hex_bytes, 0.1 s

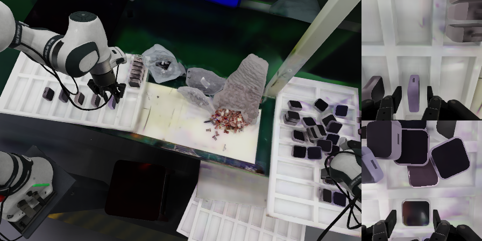R 540 820 73, 1 100 2, 97 0 -25, 61. L -273 806 376, -4 97 -24, 99 0 -15, 44. Camera 853, 0 94 34, 100 0 0

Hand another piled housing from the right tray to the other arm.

7FF7FF81C80080080051A7FD7FB8008008008007C3
